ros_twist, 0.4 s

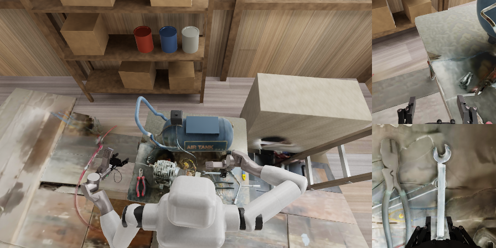R 320 -206 23, 0 17 -99, 100 -2 0, 25. L 370 434 162, 75 -32 -57, -40 -92 -1, 70. Camera -89 12 1370, 51 2 -86, 2 -100 -1

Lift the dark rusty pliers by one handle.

right_twist: {linear: {x: -0.096, y: 0.012, z: 0.067}, angular: {x: 0.19, y: 0.00, z: 0.05}}
right_gripper: {position: 0.028}
left_twist: {linear: {x: 0.000, y: 0.000, z: 0.000}, angular: {x: 0.00, y: 0.00, z: 0.00}}
left_gripper: {position: 0.070}
